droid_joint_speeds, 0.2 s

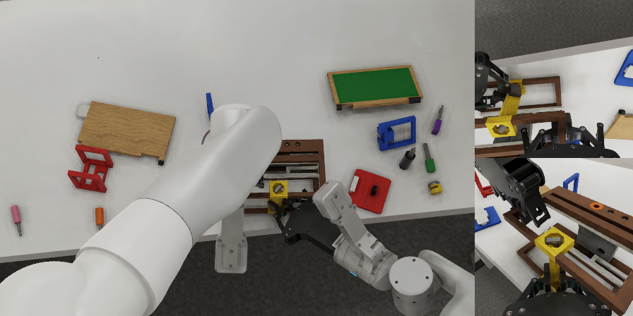R joints 30 26 -66 -65 43 -8 4, 536 -20 25, 69 63 -34, 67 -74 0, 11. L joints -83 1 119 -40 26 -46 -41, 559 51 75, 16 -2 -99, 11 99 0, 9. Camera 193 89 1060, 38 -5 -92, -12 -99 0

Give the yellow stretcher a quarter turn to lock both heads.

[0.27, -0.04, -0.07, 0.48, 0.05, -0.19, 0.86, 1.00, 0.11, -0.07, -0.17, 0.29, 0.72, -0.43, 0.54, 1.00]
